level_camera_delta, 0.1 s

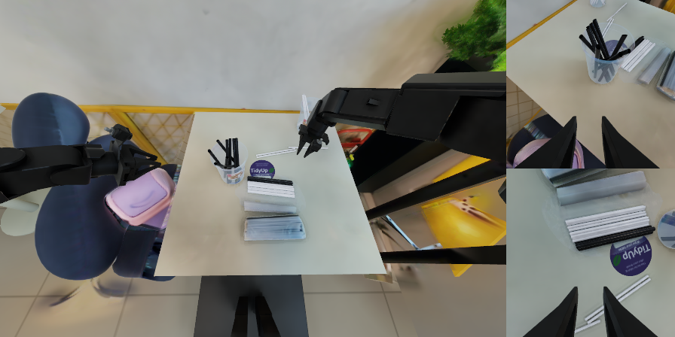R 196 487 349, -25 92 -30, -93 -14 32, 25. L -273 399 248, 60 65 47, 61 0 -79, 25. Base. Camera 654, 2 87 50, 100 -3 0

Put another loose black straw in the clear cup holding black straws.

R496510494505485498501 L505495500501501499501 B500500500
